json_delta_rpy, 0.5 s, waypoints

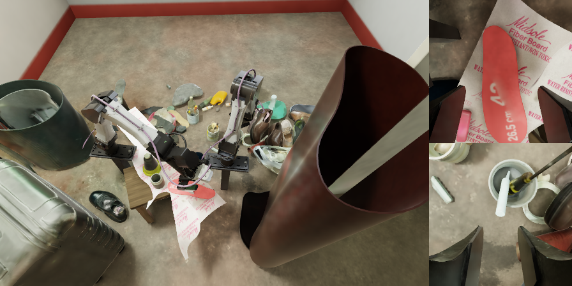R 299 -324 209, 48 30 -83, 51 -86 -2, 38. L -148 -163 378, -15 -60 -79, -97 25 0, 81. Camera -515 -279 1264, 54 6 -84, 11 -99 0

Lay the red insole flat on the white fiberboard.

{"right": {"position": {"x": 0.1, "y": 0.4, "z": -0.2}, "rotation": {"roll": 0.0, "pitch": 0.1, "yaw": 0.4}}, "left": {"position": {"x": 1.4, "y": 3.1, "z": 19.4}, "rotation": {"roll": -0.4, "pitch": 0.3, "yaw": -0.6}}}
